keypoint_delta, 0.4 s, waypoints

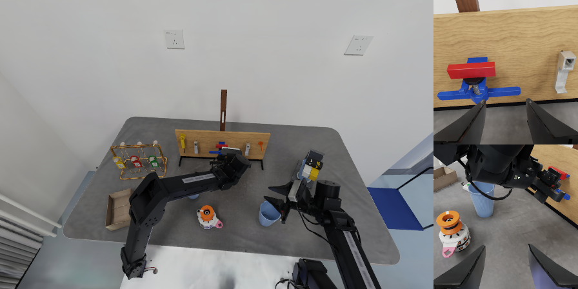R 196 622 320, -77 38 51, 55 1 83, 39. L 67 672 531, 5 42 91, 100 4 -8, 38. Camera 845, 1 75 67, 100 -1 0

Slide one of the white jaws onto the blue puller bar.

R500500500503500504498500496 L590555535507476508497481507
